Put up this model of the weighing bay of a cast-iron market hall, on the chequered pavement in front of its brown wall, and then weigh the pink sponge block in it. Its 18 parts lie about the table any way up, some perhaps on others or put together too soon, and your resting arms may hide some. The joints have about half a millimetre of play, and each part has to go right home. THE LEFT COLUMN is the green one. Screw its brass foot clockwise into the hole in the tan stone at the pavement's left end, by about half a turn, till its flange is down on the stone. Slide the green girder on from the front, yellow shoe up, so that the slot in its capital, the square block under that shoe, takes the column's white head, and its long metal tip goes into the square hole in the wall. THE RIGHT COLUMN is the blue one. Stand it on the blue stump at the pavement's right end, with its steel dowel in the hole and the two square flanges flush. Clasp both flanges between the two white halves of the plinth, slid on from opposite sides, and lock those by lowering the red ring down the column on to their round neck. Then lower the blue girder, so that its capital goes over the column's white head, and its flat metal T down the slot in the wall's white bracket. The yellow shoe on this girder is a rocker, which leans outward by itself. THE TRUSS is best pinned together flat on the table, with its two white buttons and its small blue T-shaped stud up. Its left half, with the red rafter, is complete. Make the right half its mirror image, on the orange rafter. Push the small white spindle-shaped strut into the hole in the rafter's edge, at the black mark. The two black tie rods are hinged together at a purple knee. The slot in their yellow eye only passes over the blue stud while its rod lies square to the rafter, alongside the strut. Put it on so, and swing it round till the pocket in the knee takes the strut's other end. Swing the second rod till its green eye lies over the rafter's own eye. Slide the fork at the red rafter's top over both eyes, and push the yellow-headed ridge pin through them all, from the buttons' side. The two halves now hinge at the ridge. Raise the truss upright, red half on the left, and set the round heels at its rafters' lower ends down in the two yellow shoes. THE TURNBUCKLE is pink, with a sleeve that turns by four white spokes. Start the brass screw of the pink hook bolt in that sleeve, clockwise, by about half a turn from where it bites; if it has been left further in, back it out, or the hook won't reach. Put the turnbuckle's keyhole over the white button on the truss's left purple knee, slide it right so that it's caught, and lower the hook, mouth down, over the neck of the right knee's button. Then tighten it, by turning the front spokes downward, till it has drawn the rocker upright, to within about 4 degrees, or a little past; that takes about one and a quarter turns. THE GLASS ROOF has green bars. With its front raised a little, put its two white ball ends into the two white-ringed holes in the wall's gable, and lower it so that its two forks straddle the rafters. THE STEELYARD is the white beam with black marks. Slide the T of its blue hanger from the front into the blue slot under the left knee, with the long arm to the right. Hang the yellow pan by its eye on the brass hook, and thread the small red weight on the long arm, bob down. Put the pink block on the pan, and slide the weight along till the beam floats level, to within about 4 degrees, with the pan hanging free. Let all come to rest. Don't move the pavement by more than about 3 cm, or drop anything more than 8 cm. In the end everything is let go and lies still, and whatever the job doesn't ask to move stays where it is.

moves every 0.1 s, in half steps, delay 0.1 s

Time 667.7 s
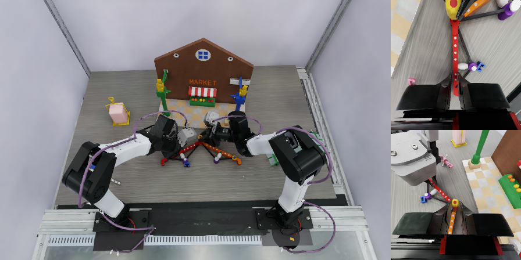C560 R498725374410532529531501595019 L475736360548584525546500411012

R501504497
R501506497
R501506496
R501506496
R501504496
R501504496
R503504495
R503504495
R503504495
R503504495
R503506495
R502506493
R502506493
R504508492
R504508492
R504508492
R504508492
R504508492
R504508492
R504508492
R504508492
R504508492
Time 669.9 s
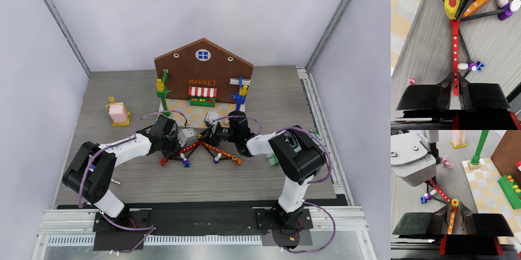C560 R498725374410531529531500595019 L475736360548584525546500411012

R503506495
hold
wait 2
R500502500
R500504500
R500506500
